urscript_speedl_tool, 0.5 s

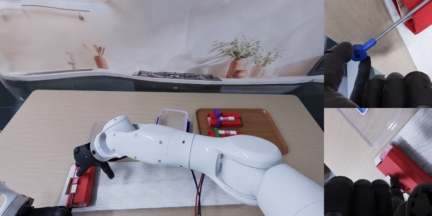R -240 612 301, 13 99 8, 99 -12 -7, 92, tips -44 -95 208, -35 -213 200, -10 -146 111, 0 -145 100, 18 -139 91. L -294 637 86, -3 94 -33, 99 7 8, 21, tips 19 134 200, 17 162 192, -2 137 116, 12 137 103, 26 136 94. Camera 698, 0 72 69, 100 0 0

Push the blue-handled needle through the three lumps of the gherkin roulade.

speedl(in_tool([0.000, 0.000, 0.000, 0.00, 0.00, 0.00]), a=5) # right
rq_move(0) # right
set_thumb([0.000, 0.000, 0.000]) # right
set_index([0.000, 0.000, 0.000]) # right
set_middle([0.000, 0.000, 0.000]) # right
set_ring([0.000, 0.000, 0.000]) # right
set_little([0.000, 0.000, 0.000]) # right
speedl(in_tool([0.068, -0.001, -0.022, 0.00, 0.00, 0.00]), a=5) # left
rq_move(248) # left
set_thumb([0.000, 0.000, 0.000]) # left
set_index([0.000, 0.000, 0.000]) # left
set_middle([0.000, 0.000, 0.000]) # left
set_ring([0.000, 0.000, 0.000]) # left
set_little([0.000, 0.000, 0.000]) # left
